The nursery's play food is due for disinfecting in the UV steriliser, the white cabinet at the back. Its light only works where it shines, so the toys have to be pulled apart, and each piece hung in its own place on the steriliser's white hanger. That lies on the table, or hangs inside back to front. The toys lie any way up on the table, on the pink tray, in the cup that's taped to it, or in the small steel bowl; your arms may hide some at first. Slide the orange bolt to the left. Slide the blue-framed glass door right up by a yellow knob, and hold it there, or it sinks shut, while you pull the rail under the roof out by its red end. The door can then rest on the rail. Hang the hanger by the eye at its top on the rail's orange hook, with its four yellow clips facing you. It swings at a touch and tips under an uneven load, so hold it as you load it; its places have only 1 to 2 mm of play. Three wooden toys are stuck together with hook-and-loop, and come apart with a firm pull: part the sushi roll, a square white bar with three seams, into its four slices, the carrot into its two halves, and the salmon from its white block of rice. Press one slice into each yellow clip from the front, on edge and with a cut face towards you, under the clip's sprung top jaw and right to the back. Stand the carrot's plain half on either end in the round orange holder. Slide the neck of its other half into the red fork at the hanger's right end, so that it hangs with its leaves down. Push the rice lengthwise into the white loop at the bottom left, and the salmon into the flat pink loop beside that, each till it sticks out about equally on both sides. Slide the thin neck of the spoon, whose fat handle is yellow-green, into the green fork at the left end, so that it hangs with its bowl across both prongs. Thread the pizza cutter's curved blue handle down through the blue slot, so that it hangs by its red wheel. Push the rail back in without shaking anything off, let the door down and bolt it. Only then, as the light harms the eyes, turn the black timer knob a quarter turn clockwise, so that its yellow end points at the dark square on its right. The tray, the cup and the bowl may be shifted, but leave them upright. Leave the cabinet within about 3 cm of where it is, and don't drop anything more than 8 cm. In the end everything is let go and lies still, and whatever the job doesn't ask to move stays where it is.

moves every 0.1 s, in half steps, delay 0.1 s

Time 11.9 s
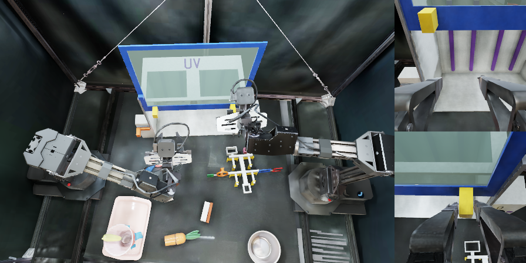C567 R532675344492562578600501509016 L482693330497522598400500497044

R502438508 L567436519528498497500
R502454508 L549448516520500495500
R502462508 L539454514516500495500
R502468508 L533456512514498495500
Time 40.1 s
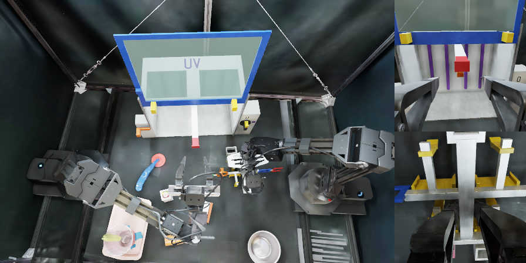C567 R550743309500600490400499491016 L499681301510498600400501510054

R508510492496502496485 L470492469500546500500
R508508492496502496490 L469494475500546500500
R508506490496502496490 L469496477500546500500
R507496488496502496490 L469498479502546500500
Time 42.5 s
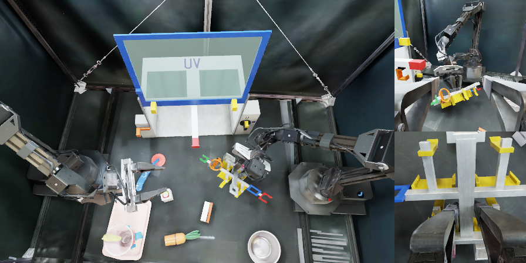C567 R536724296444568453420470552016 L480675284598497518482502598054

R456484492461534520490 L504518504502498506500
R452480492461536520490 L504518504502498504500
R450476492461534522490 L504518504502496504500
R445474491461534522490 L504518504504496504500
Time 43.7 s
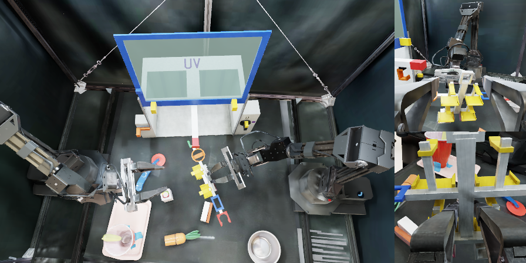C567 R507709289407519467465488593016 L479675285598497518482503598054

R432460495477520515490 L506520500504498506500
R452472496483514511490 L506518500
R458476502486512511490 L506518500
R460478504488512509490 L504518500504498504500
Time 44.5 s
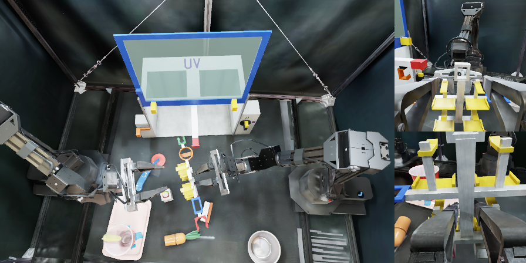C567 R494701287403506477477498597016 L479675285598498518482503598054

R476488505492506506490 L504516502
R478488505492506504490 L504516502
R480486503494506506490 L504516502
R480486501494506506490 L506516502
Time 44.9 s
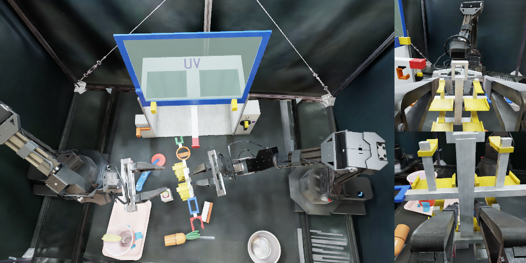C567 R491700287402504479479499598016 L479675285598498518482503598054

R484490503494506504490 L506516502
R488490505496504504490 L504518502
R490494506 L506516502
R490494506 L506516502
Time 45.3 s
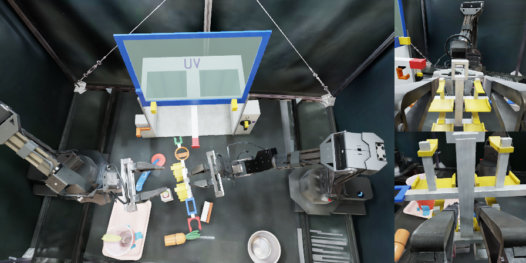C567 R490699286402504480480500598016 L479675285598498518482503598054

R492496506 L506516502
R492496506 L506516502
R492494506 L504518502
R492494504 L504514502
R492494506 L502510502
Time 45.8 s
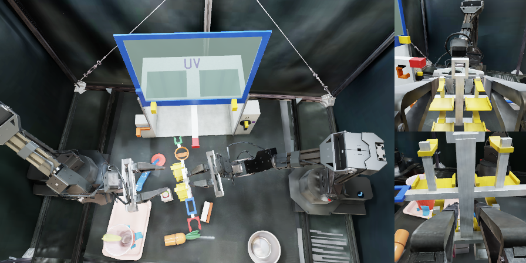C567 R490699286402504480480500598016 L480676285598499518482502598054

R492494506 L502508500
R492496506 L502508500
R492494504 L502508500
R492494506 L502508500
R494496504 L502508500
R496496502 L502508500
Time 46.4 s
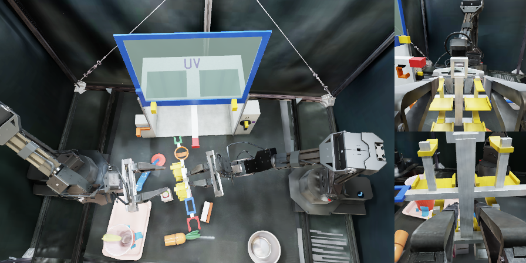C567 R490699287402503481481500598016 L480676285598499518482501598054

R496494502 L500508502
R494496502 L502506500
R496496502 L502508500
R496496502 L500508502
R496494502 L502508502
R496496502 L502506500
R494496502 L502506500
R496494502 L502508500
R496496502 L500508502
R496496502 L502508500
R496496502 L502508500
R496496502 L502508500
R496496502 L504510500
R494494504 L506514502502498500500
R496496502 L508514502
L510514504
L522512505
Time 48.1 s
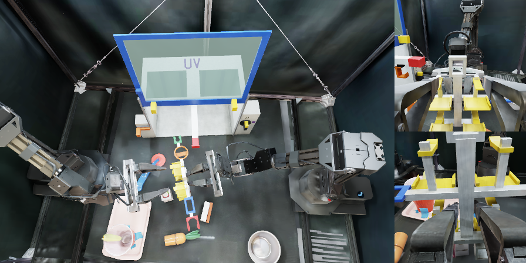C567 R490698287402502481481501598016 L481677285598498518482501598054

L534510508
L540504508
L538502504
L534502504
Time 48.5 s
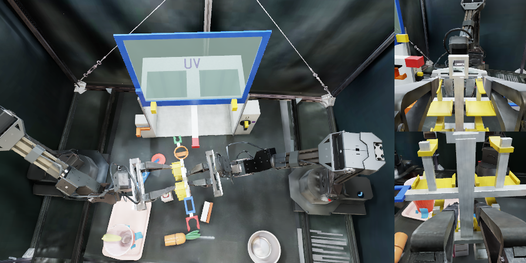C567 R489699287402502481481501598016 L486679286598499519481500598054

L528500503
L520500501
L518500499
L518498501
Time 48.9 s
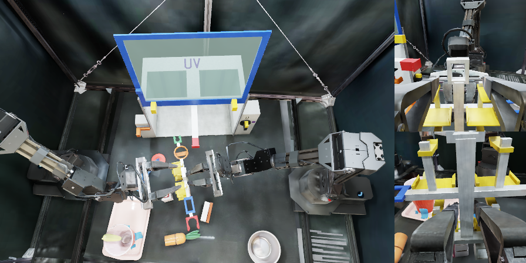C567 R489698287402502481481501598016 L490679287598499519481500598054

L520498503
L520498501
L516500501
L510500502
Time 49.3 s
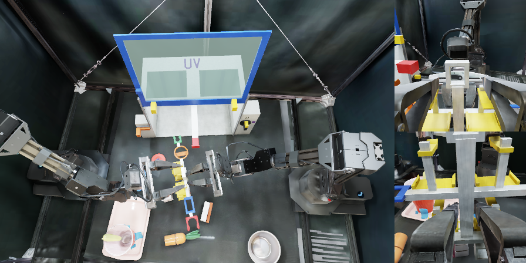C567 R489698287402502481481501598016 L492679287598499519481500598054

L506498500
L506500500
L506498500
L504498500
hold
L504498500
L504498500
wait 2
L504498500
hold
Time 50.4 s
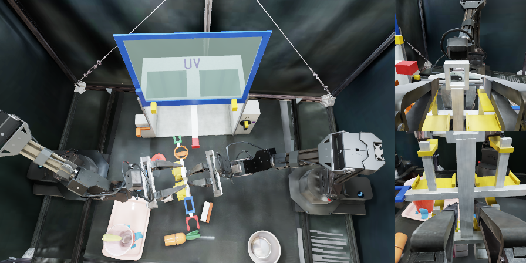C567 R489698287402502481481501598016 L493679287598499519481500598054

hold
hold
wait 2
L500500500500500498460
L500500500500500498460
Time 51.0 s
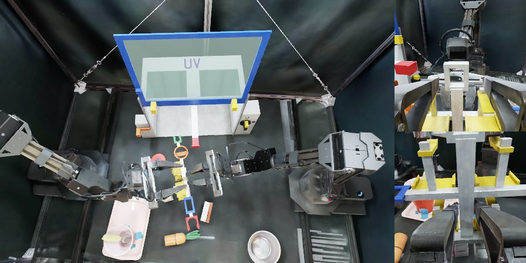C567 R489698287402502481481501598016 L493679287598498519481501598042

L500500500502500500460
L500500496502502500471
L500500494502502500471
L500502496502502500471
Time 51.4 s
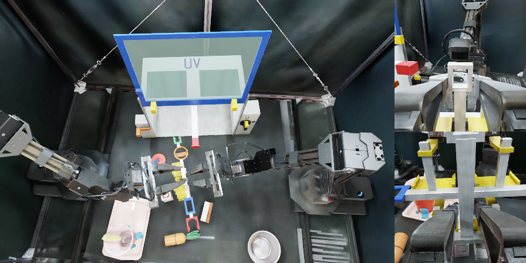C567 R489698287402502481481500598016 L493678288598498520481501598030

L500500496
L500500496
L498502496
L498502496
R500500502498500500521 L498502496
R500500502500500500521 L498502496
R504500502500500500517 L500502494
R508504504 L498500496
R526506507498500496500
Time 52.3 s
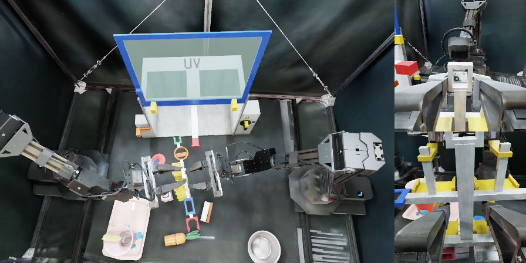C567 R489698286402501481481500598035 L493679288598498519481501598030

R547506510
R567504511492494492527
R577502510485488487527
R580502508481482479516 L498498502502494500490
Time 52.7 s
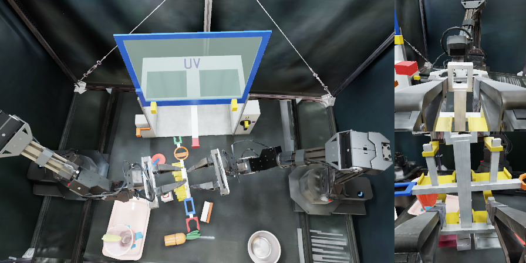C567 R497697288403503477477507597060 L493679287598498519481500598030

R580504504479478473500 L498496508500486500490
R580508502480478467500 L501494514500474500490
R582508500484478465500 L503490516500464498490
R582510500490482458500 L503492514500458498490
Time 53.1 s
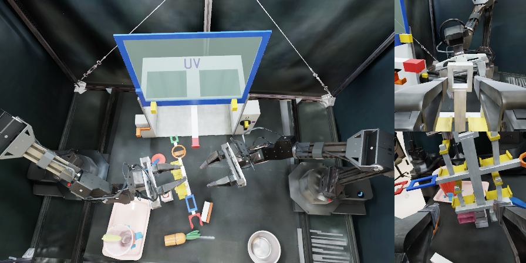C567 R510695289408514463468526591061 L493679290595499532468499595030

R578510502496484456500 L503500512498454498490
R576510502504490454500 L504506508498454498490
R568506505512492455500 L502510506500454498490
R562504507518498457500 L504514508500454498490
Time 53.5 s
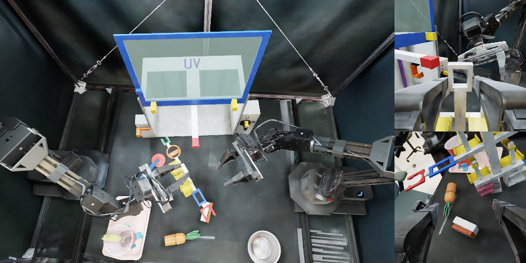C567 R523695289418536456470538587061 L494681293582498557443500582030

R559504509522502459500 L504514508500454498490
R553504511526506461500 L504516508500454498490
R551504512528508463500 L504516508500454498490
R546504508532510466500 L507514514500454498490
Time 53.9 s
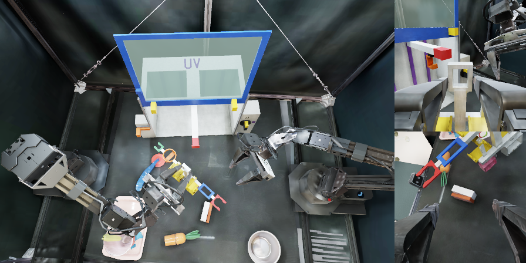C567 R533695290429560463482535592061 L495685294563498578422500563030

R544504508535514468500 L509514516500454498490
R543506510535516474500 L511510525500454498490
R543508510537518478500 L512510533500452500490
R539508512537518484500 L512506539498452498490
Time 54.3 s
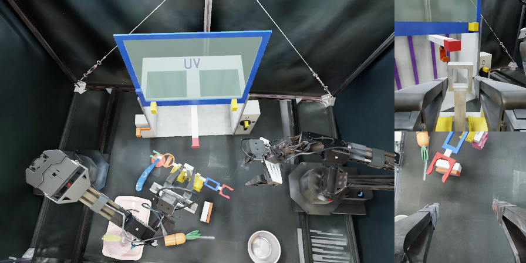C567 R542696291440578483498520598061 L497689297540497592408500540030

R537510512540516490500 L512504543498452498490
R525512511532512496500 L514498549498454498490
R514514507522506499500 L514496551500456498490
R506514508512502499500 L510492540500468498490
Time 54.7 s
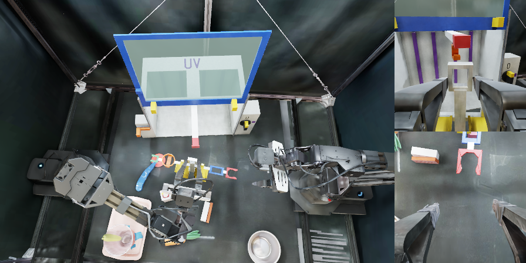C567 R547696292442582502507503600061 L499691305513497599401500513030

R502512506506500500500 L508488534500476496490
R498512502 L507484530498482496490
R496510500 L507484528498486496490
R496510500 L505484526498488498490
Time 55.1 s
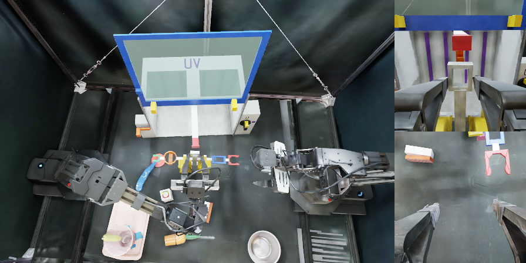C567 R548696293442582504508500600061 L501691310500497600400500500030

R496512500 L503484522498494498490
R496510500 L501482518
R496512498 L501482520
R496512500 L501480518
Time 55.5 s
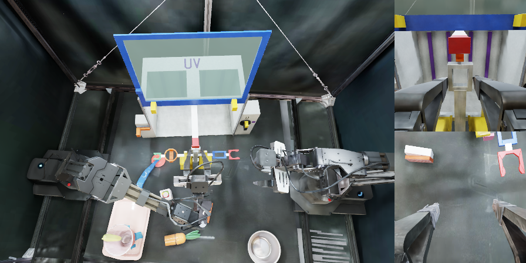C567 R548696293442582504508500600061 L501691313497497600400500497030

R496512500 L499478518
R496510498 L499476518
R496510500 L499476514
R496510500 L496474510
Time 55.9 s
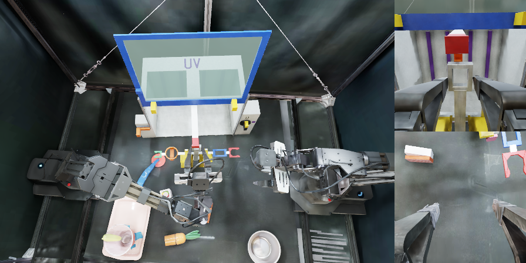C567 R548696293442582504508500600061 L502692315497497600400499497030

R498512500 L496474506
R496512500 L496474506
R498512500 L496474506
R496510500 L496474506
R496514500 L496474504
R496512498 L498476504
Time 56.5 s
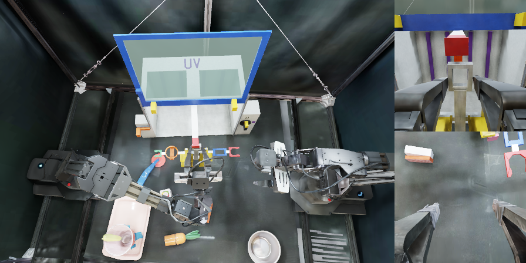C567 R548696293442582504508500600061 L502690315497497600400500497030

R496514498 L498486504
R496510500 L500494502
R496510500 L498494502
R496512500 L498494502
R496512500 L500496502
R496512500
R498512500 L500496502
R496512500
R496514500 L500496502
R496512500 L500496502
R496510500
R496510500
R496512500
R496512500
R498514500
R496512500
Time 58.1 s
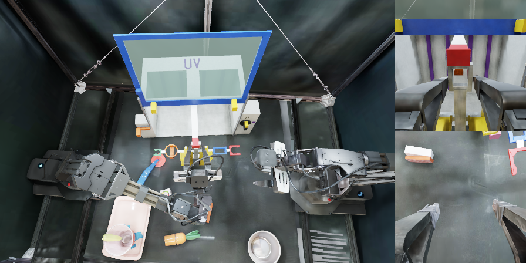C567 R548696293442582504508500600061 L501689316498497600400501498030

R496512500
R496512500
R496512500
R496512500
R498510500
R498510500
R498510500 L498502500
R498508500 L500504498
R498508500 L498508494500498500490
R496508500 L498510492
R498510500 L498514494
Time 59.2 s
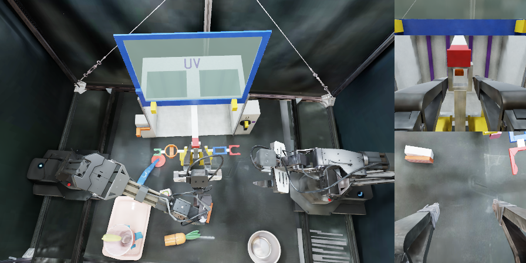C567 R548697293442581504508500600061 L501689315497497600400501497030

R498508500 L500516496
R498508500 L500514500
R498508500 L500514504
R498508500 L500514508
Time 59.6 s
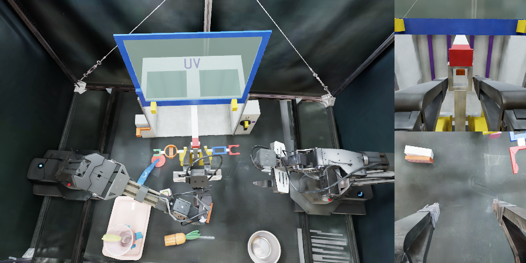C567 R548697293442581504508500600061 L501689316497498600400501497030

R498510500 L498512510
R498508500 L498510508
R498508500 L498508504
R498510500 L500506502
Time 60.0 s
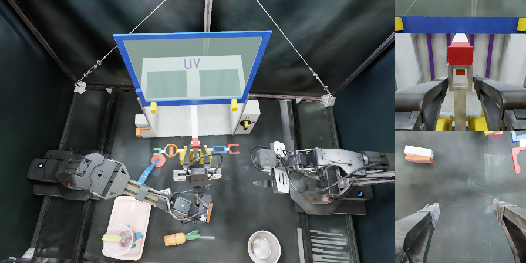C567 R548697293442581504508500600061 L501690317497498600400501497030

R498508500 L500508502
R498508500 L500506502
R498508500 L500506500
R498510500 L500506500
R498508500 L500506500
R498508500 L500504502
R498508500 L500506500
R498508500 L500504500
R498508500 L500504500
R498508500
R498506500 L500504500
R498504500 L500504500
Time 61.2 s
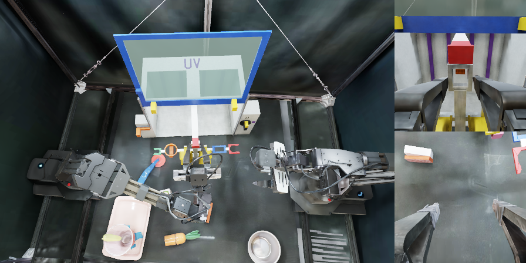C567 R548697293442581504508500600061 L501690317497497600400501497030

R498504500 L500504500
R498504500 L500504500
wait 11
L500502500
L500504500498500500490
L500506500
hold
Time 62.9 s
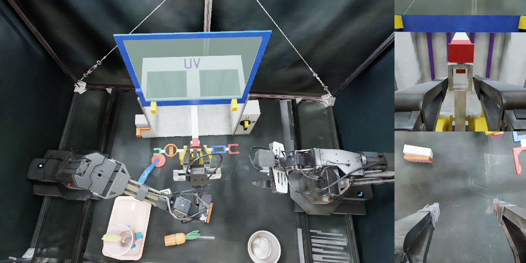C567 R547698293442582504508500600061 L501691317497498600400501497030

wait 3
L500502506
L501500512500498500490
L501500520500496500490
L499498524
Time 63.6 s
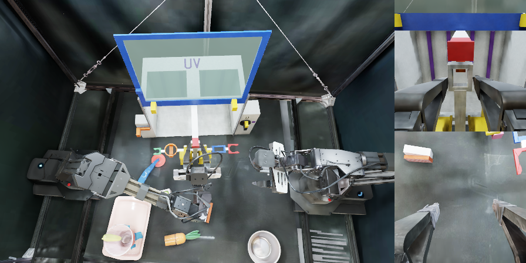C567 R547698293442582504508500600061 L501691318496498600400500496030

L499498524500496498490
L501496522500496498490
L501496522500496498490
L501496522500496498490
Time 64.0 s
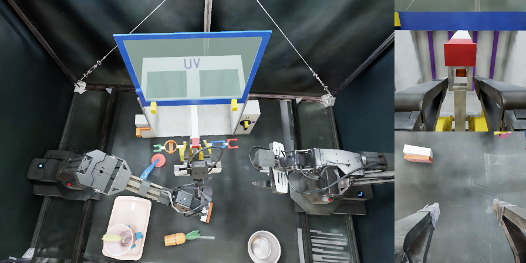C567 R547698293442582504508500600061 L500691323493499600400501493030

L501496522
L501496518500496498490
L502494510
L502494504
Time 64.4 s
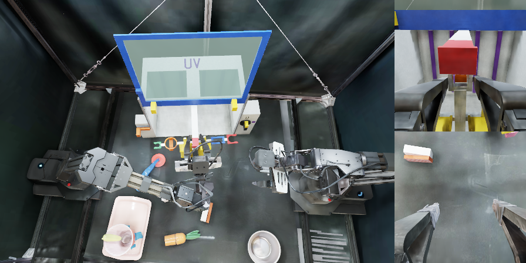C567 R547698293442582504508500600061 L500692326491499600400501491030

L502498502
L502502500498500498490
L502508498494500498490
L502512496492500498490
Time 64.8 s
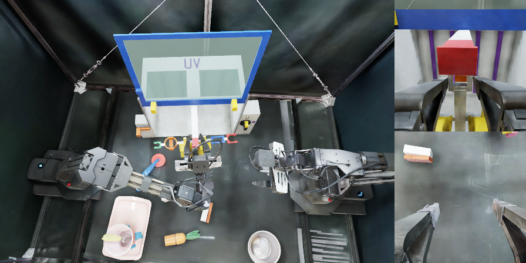C567 R547698293442582504508500600061 L500692326491500600400501491030

L504510496
L504510494494502498490
L504510492494502498490
L504510492494502498490
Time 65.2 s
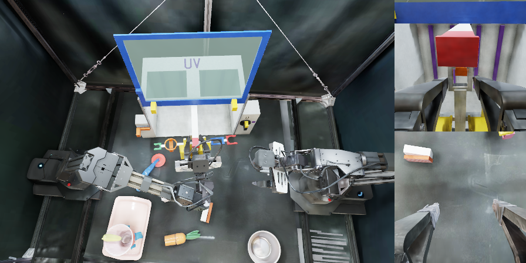C567 R547698293442582504508500600061 L500694326491502600400501491030

L504510494494502498490
L502512496492500498490
L502512496492500500490
L502512496492500500490
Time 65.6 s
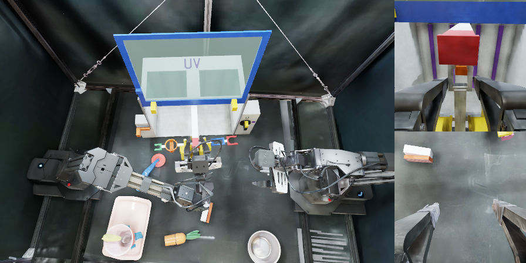C567 R547698293442582504508500600061 L500694325491503600400502491030

L502512496494500500490
L502512496494502500490
L502512496494502500490
L502512496494500500490
L500512496494500502490
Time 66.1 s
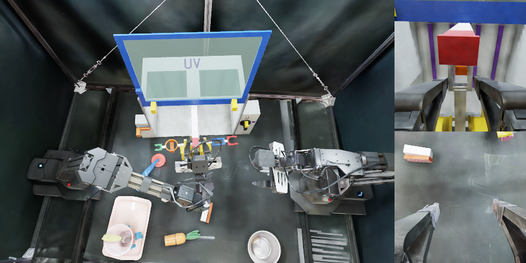C567 R547698293442582504508500600061 L500694325491503600400503491030

L500512498494500502490
L500512496494500502490
L500512498494500502490
L500512498494500502490
L500512496494500502490
L500514496494500502490
L500512496494500502521
L500512496494500502521
L500512496494500502518
L502506498
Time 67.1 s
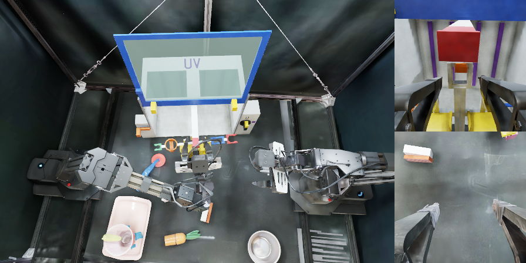C567 R547698293442582504508500600061 L500695325491505599400502491049

L502502496
L502500490
L505488474
L506478454
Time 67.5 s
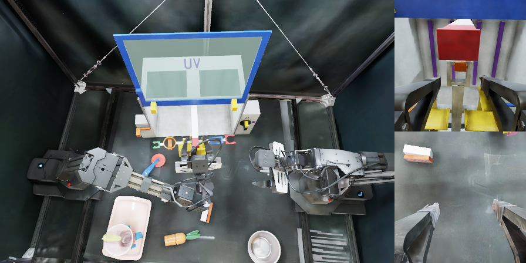C567 R547698293442582504508500600061 L500695325490506599400501490049

L511478427498506498500
L512484413496510494500
L510490423496510494500
L508500426494512494513
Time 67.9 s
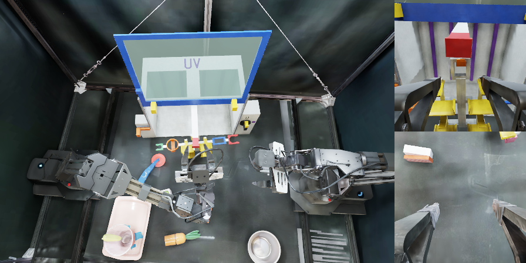C567 R547698293442582504508500600061 L502692312495508600400503494049

L510510421492514492513
L510516413490514492507
L507512432494512492500
L503516432494512494500
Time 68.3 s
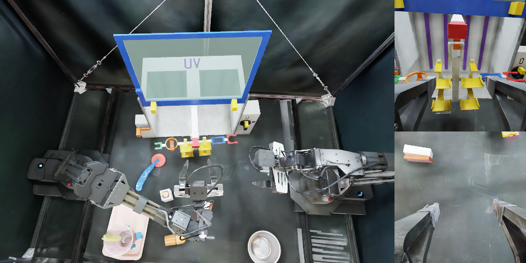C567 R547698293442582504508500600061 L503694300502513599400506501061

L503524430492510494500
L502530420490512492500
L499522436492510494500
L495526438492510496500
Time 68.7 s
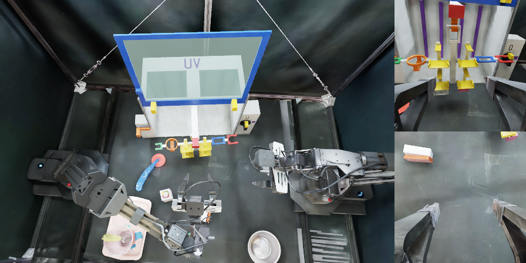C567 R547698293442582504508500600061 L503699289508518598401510507061

L491534438492508496500
L489544428490510496500
L491532440492508498500
L487536445492506500500
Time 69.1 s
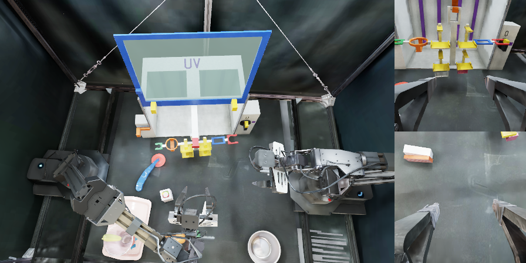C567 R547698293442582504508500600061 L501705279513523596401511510061

L480546449492504500500
L475556447490504500500
L480542455494504500500
L472548463494502504500
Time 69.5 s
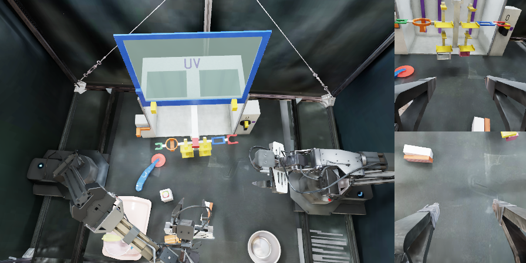C567 R547698293442582504508500600061 L498713272514528595401511511061

L464558470494498506500
L459568472492496506500
L469550477496498506500
L461548488496492506500
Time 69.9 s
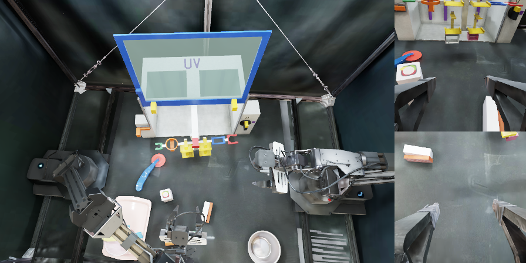C567 R547698293442582504508500600061 L492723268511533594401509508061

L452554496494486506500
L444564501492482508500
L460546502496488506500
L462534510496486504500
